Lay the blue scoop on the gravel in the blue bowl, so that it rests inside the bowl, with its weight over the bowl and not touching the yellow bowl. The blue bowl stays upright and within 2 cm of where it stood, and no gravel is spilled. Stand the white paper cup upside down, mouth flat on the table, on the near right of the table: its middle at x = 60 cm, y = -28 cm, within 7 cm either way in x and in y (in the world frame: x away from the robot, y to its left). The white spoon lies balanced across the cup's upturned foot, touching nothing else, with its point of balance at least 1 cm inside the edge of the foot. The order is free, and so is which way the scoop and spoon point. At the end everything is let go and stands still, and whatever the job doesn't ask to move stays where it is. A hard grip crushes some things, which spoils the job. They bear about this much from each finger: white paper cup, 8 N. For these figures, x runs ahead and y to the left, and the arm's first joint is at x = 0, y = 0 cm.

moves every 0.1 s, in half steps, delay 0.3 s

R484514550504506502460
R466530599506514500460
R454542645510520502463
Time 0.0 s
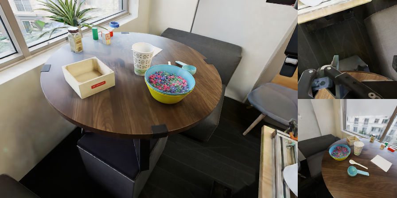C542 R582545329509597479427492432088e685486296

R447552668511524500472
R443552678512522498482
R440546679512522498491
R438542678513520499500
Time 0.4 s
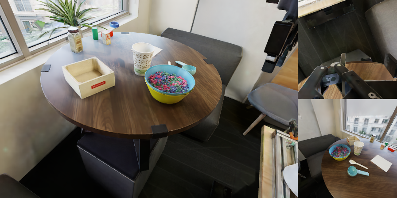C542 R578549340505598481422492437062e680484298

R438540678513520499500
R438540678513522499500
R438542680513522499500
R438542678512524498500
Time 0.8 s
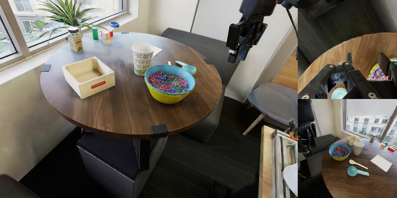C542 R571556362503599485416494446048e669480304

R439542676512524498500
R442538664512522498500
R444534652512522498500
R452528634512518498500
